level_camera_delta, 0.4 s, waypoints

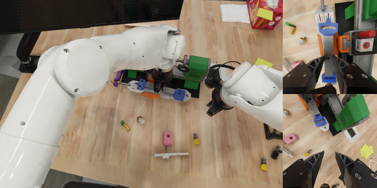R 267 630 301, 3 95 30, 69 -24 69, 32. L 81 697 400, 2 100 -1, 32 0 95, 24. Camera 802, 0 88 47, 100 0 0

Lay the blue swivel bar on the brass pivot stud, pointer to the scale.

R500500500500500500501 L500508499500501500476
